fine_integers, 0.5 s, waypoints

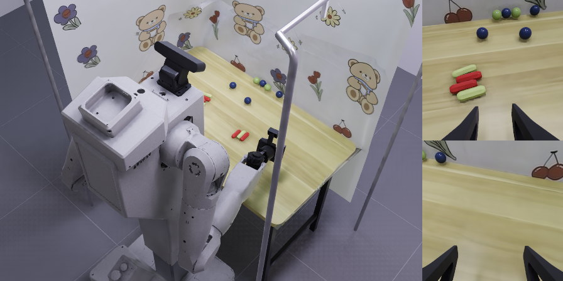R 506 -168 102, 91 9 -41, 12 -99 4, 64. L 464 269 97, 89 -17 -42, -21 -98 -4, 33. Base. Camera -735 -861 1808, 49 41 -77, 65 -76 0
50629,-16829,10242,-26035,-1944,-16947,6395,46430,26889,9654,25650,-3051,16473,3268,0,0,0

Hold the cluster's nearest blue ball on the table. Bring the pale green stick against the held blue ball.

60598,-1115,8727,-25247,-5697,-15084,6524,51998,29658,6936,23725,-9809,12394,3306,44,-20,5
